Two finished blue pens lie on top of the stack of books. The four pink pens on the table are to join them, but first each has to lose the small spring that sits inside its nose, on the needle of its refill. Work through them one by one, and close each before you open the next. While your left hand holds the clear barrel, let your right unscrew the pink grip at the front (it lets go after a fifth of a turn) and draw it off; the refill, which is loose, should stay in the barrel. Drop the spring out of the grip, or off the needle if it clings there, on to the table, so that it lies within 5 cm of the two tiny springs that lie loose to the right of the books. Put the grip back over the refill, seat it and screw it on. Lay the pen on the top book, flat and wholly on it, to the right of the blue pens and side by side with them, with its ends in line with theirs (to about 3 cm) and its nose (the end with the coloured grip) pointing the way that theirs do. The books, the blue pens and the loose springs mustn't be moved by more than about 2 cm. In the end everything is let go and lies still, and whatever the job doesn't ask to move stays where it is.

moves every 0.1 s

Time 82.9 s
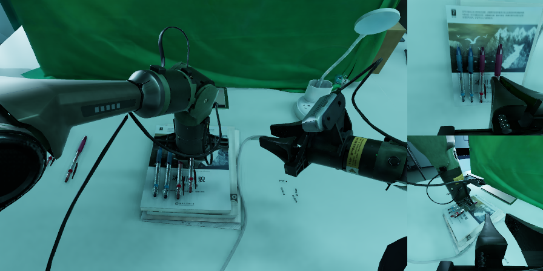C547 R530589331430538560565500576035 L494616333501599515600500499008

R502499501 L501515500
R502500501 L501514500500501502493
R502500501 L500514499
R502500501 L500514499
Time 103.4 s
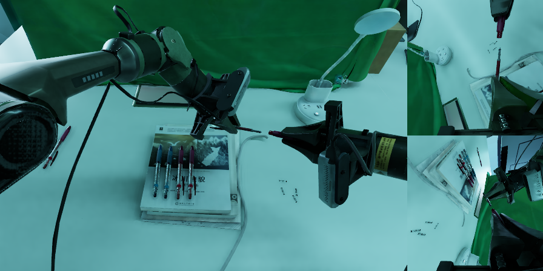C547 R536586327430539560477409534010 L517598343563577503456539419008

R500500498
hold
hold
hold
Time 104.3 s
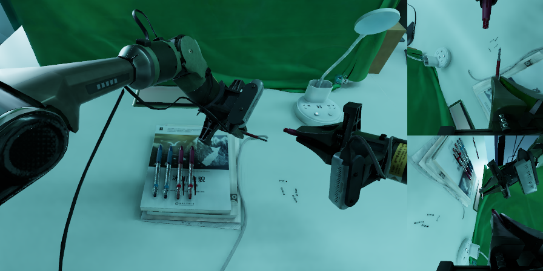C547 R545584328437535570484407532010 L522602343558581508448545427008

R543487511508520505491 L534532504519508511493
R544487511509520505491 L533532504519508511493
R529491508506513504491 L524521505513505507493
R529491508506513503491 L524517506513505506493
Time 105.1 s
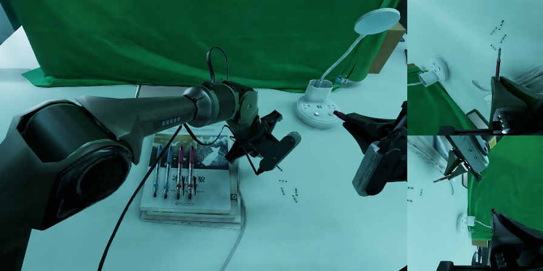C547 R567579333463520591502402522010 L536618343543587526427550452008

R527492506505512503491 L525512504518504508493
R515494504504507502491 L520508502518503509493
R505497502502503500491 L514502501517501508493
R502498501 L512498501516500507493
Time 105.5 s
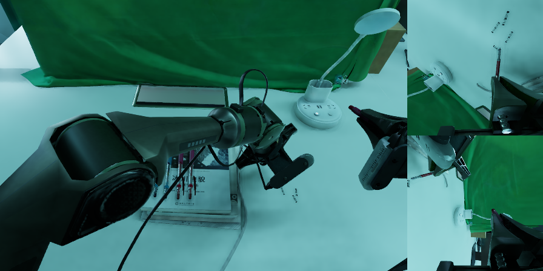C547 R572577334470516594506402518010 L540621344533585540420548465008

L511498500516500507493
L510501498515500508493
L508503497510500506493
L505504497505500503493
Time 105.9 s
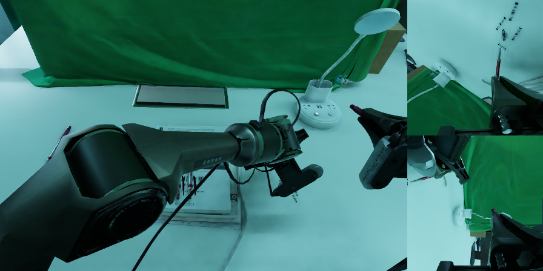C547 R572577334471515594506402517010 L543619344528580553416547473008

L502504498
L501504498
L492493499496499497493
L483481500493498493493
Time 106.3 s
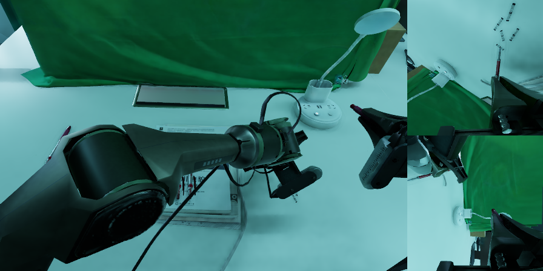C547 R573577334471515595506402517010 L541619343527581552416546472008

L483479502493498493493
R489501497500496500491 L481472504492497491493
R478501494499493500491 L478470505491497489493
R471500491500490500491 L476468502490497488493
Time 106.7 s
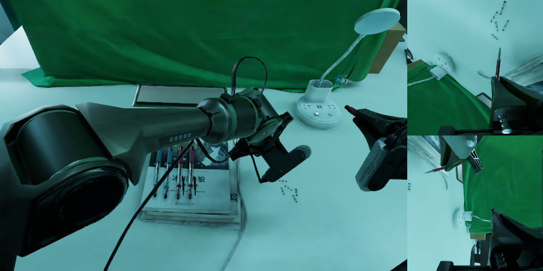C547 R568577333467515593505402517010 L534611344533583545422551464008

R465500489500488500491 L474466502489497488493
R460501488499487500491 L474466502489497488493
R457501487499486501491 L473467501489497489493
R457501487499486501491 L473467501489497489493
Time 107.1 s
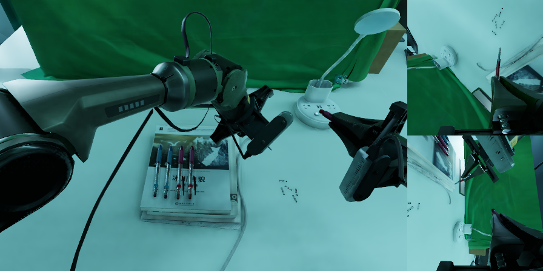C547 R555577330453515587502402518010 L525599346541583537430555454008

R460501488499487500491 L473468501488497490493
R463501489499488500491 L475470500489497490493
R474502493499491500491 L483475500492498492493
R478501498500493500491 L492475499495499494493
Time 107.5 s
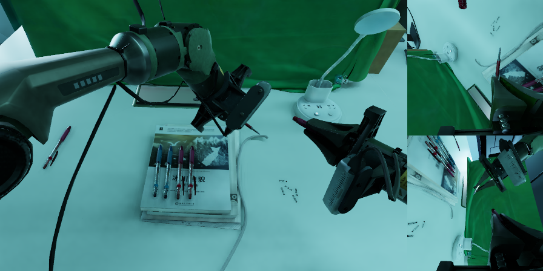C547 R543577325441515580500402519010 L516591346547583529437555445008

R480501501500494500491 L498476497497499495493
R481499501500495500491 L501477496498500496493
R484498502500496500491 L501479497499499496493
R486499502500497500491 L501481498499499497493
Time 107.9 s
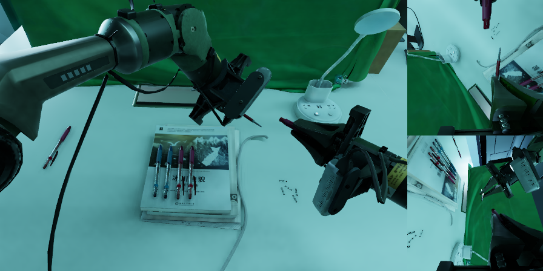C547 R537577325437515576499402518010 L516586345549583527438555444008

R489501503500497499491 L500484499499498497493
R491501503 L500485499498498497493
R491501503500498499491 L500485499498498497493
R491501502500498500491 L501485499499499497493
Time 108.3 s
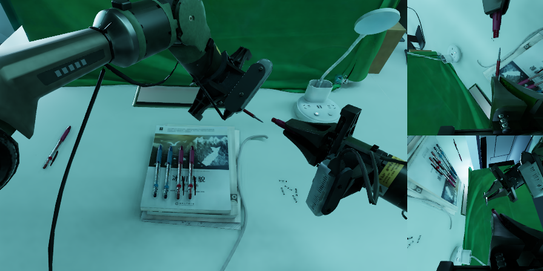C547 R534577325434515574498402518010 L516583344550583526439555443008

R492501503 L501487499499499497493
R495500503 L501490500499499497493
R497499503 L501492501499499497493
R499500503 L501493501
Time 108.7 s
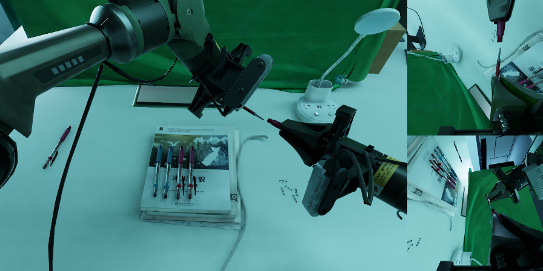C547 R533577324434515573498402518010 L516581344550583525439555442008

R499500503 L501494501
R499500503 L501494501
R499500503 L501495501
R500500503 L501496501
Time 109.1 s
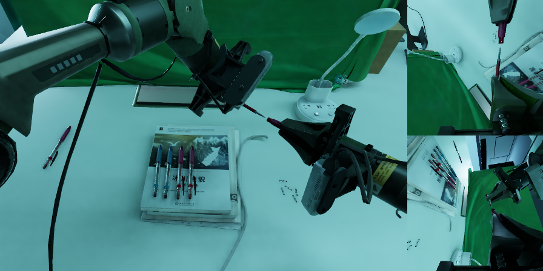C547 R532577325434514573498402518010 L516580344552582526441556442008

R500501502 L501498500
hold
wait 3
R500500501
R499499502
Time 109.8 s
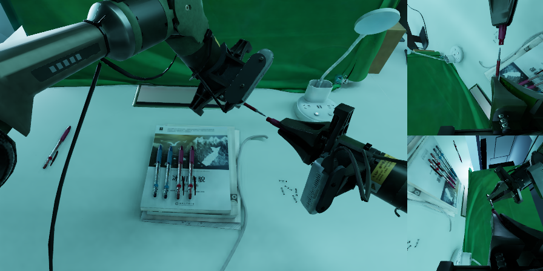C547 R532577325434515573498402518010 L516580344552582526441556442008

R498499503
R498500503
R497500503
R496500504
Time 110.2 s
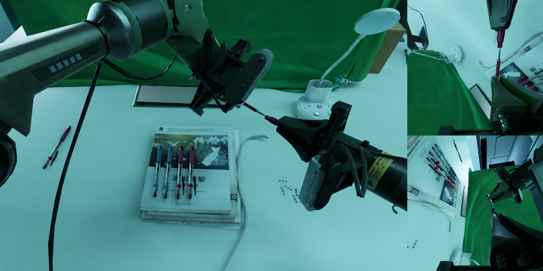C547 R532577327434515573498402518010 L516580344552582526441556442008

R495500505
R495500505
R497500503
R498499502
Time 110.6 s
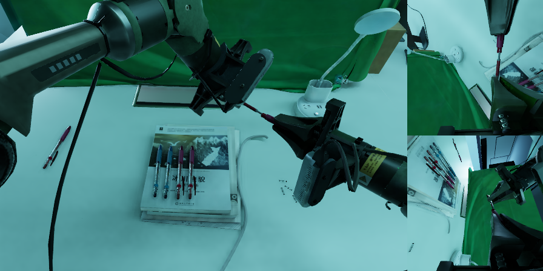C547 R530577328434515573498402518010 L516580344552582526441556442008

hold
hold
hold
hold
R499500501
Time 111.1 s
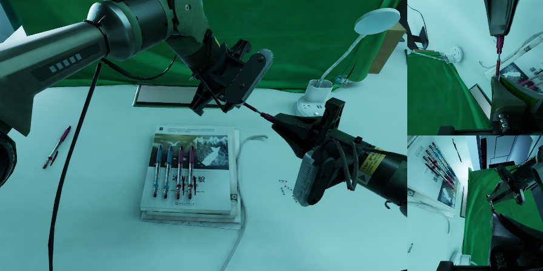C547 R530577328434515573498402518010 L516580344552582526441556442008

R498500502
R497500503
R497500503
R496499504
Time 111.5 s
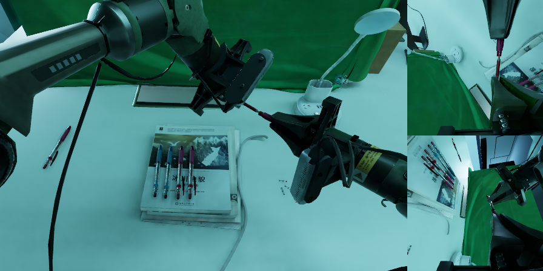C547 R529577329434515573498402518010 L516580344552582526441556442008

R494497504
R493497504
R496498503
R496499504
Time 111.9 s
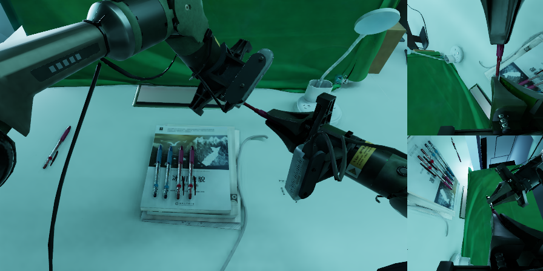C547 R528577330434515573498402518010 L516580344552581526441556442008

R495499505
R494499505
R495498504
R496498503
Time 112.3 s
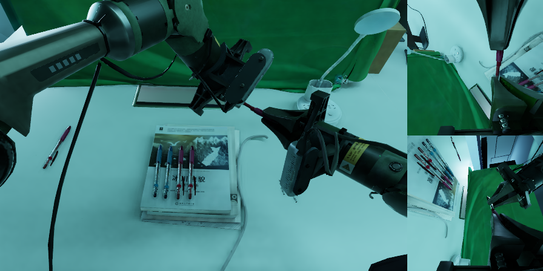C547 R526577332434516574498402519010 L516580344552581526441556442008

R498498502
R499498502
R499498502
R500498503
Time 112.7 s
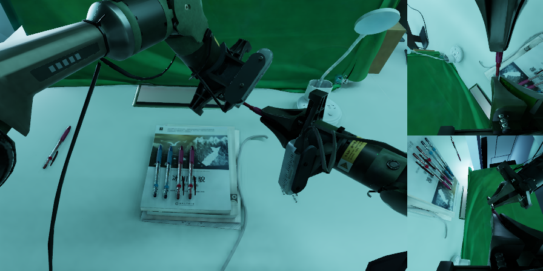C547 R526577333434516574498402519010 L516580344552581526441556442008

R500498503
R500498502
R500498502
R501498502
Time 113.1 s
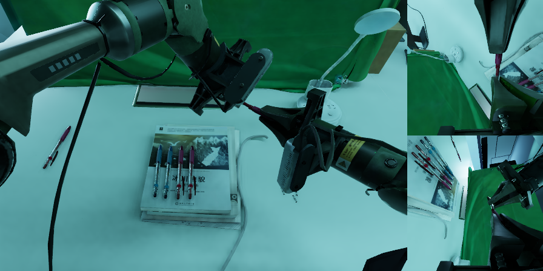C547 R525577333434516573497402519010 L516580344552581526441556442008

R499499502503499503491
R497500502506499506491
R496501503508499507491
R496502503507500507491
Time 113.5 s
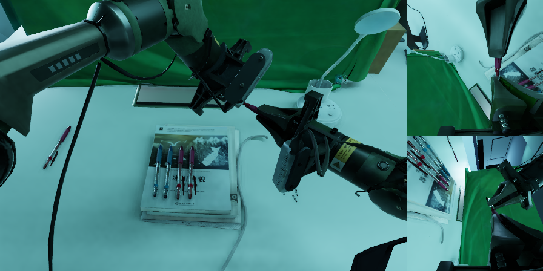C547 R524578335433509573502401513010 L516580344552581526441556442008

R496501502506500506491
R497501503503500504491
R496500503
R496500503
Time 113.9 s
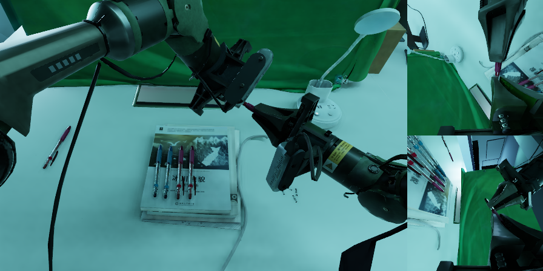C547 R523578336432503574506401510010 L516580344552582526441556442008

R496500504
R495501505
R496501505
R497500503
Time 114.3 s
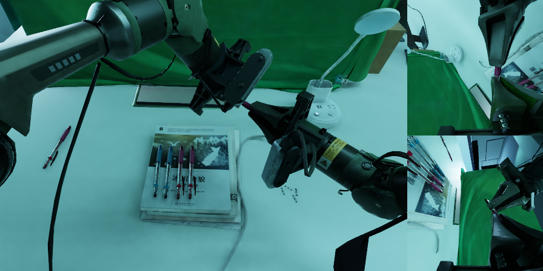C547 R521578337432503574506401510010 L516580345552582526441556442008

R499500502
hold
hold
R500500501485501515491
R499500501470501531491
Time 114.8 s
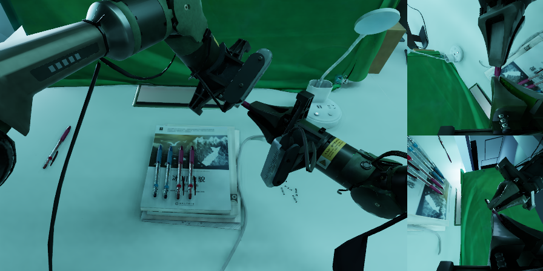C547 R521578338432503574514402517010 L516580345551582526441556442008

R500500501459501543491
R500500501455501548491
R500500500454501549491
R500500500453501550491
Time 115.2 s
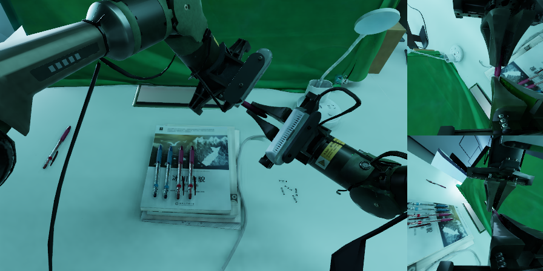C547 R521578338433504574558441556010 L516580345552582526441556442008

R500500500453501550491
R501500500453501550491
R501500500468501534491
R501499500484500518491
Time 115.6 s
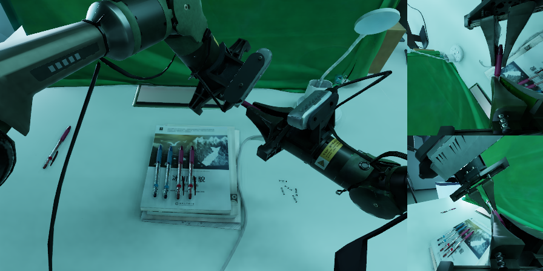C547 R521579338432504574574498568010 L516580345552582526441556442008

R501499500493500508491
R501499500495500505491
R500499500496500504491
R500499500497500504491
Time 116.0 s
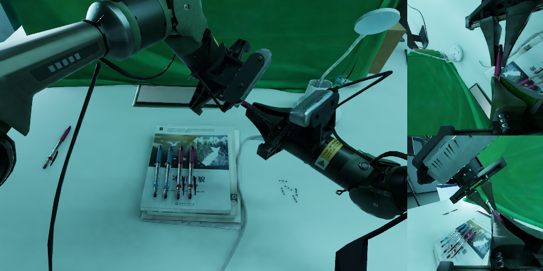C547 R521579338432504573574503568010 L516580345551582526441556442008

R500499500498500503491
hold
hold
hold
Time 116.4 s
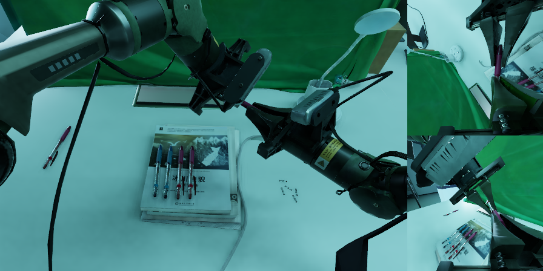C547 R521579338432504573574506568010 L516580345551582526441556442008

hold
R500499500500500500527
R500499500501500500527
R500500500501500499518
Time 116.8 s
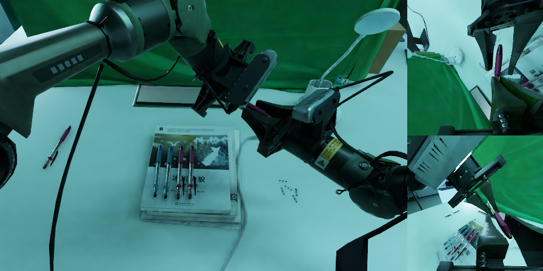C547 R521578338432504574574509567034 L518580343553581525441556442008

R500500499503500498500 L493501506
R500500499503500498500 L492501507501498502493
L492501506
L494501505
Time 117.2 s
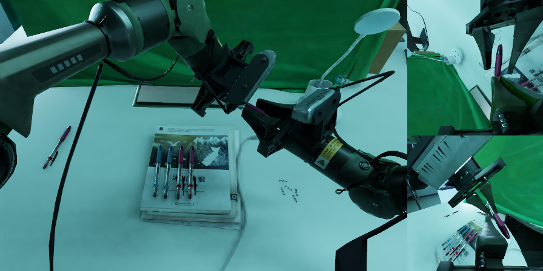C547 R521578338433503574574506567035 L517580343552581525441556442008

R502502498 L486501514
R503502496 L479501522
R504502495 L477504522498493499493
R506501494 L480508517496487498493
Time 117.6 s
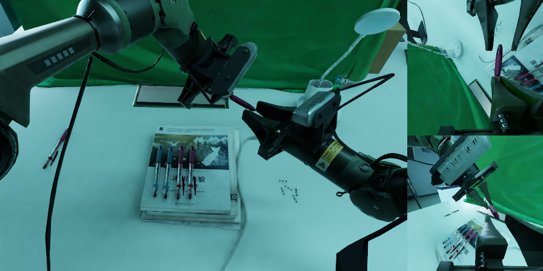C547 R521579337433504574574507567035 L510580350550582527444555438008

R507499493 L489510507493482497493
R508497492 L496510500492478496493
R508497491 L498507497493476495493
R508498491500499499500 L500505496494476495493
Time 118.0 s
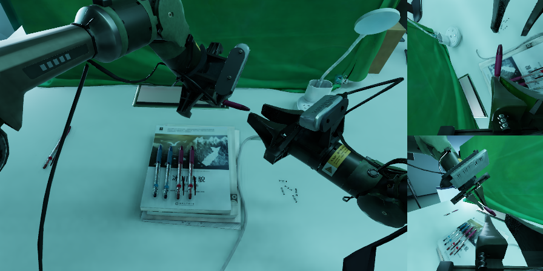C547 R524579335433504574574506567035 L507585349545584530462549421008

R507499492499499498500 L502505495495477495493
R506500493498498498500 L501506495495477496493
R505504495497498497500 L501506495494477496493
R505506496496498496500 L501506495494477496493
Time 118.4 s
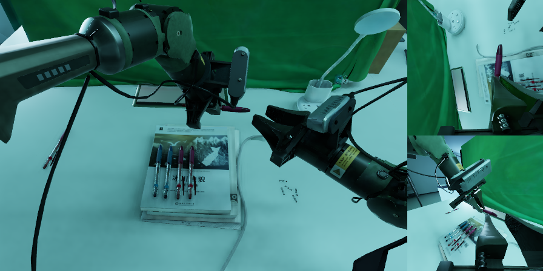C547 R525579334432506573573505568035 L506588347538586534485542411008

R504507497496498495500 L501505495494477495493
R504507498496499495500 L501505495495477495493
R503506498497499496500 L501505495495477496493
R503504499497499496500 L501506495495477496493
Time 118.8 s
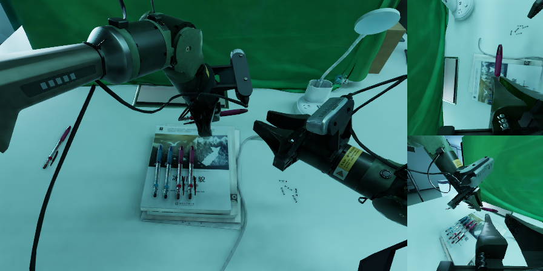C547 R526581333431512571572504569035 L505591345531588537511535407008

R504503499497499496500 L501506495494477496493
R503503500497498496500 L500507494494477496493
R503503500497498496500 L500508493493477496493
R503502500497499496500 L499511492492477497493
